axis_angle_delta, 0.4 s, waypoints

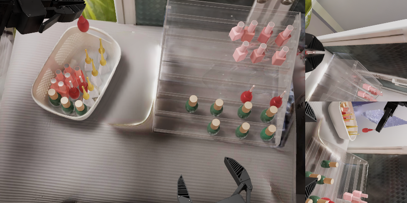R 335 -68 147, 88 42 -23, 43 -90 0, 94. L 638 210 223, 43 -73 -54, -86 -51 0, 4. Camera 150 18 1026, 33 2 -94, 7 -100 0

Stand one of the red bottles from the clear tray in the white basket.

right position: 0.1 0.1 0.1; gripper: 9.4
left position: 0.0 0.0 -6.0; rotation: 0.05 0.89 0.45 0.3; gripper: 0.0
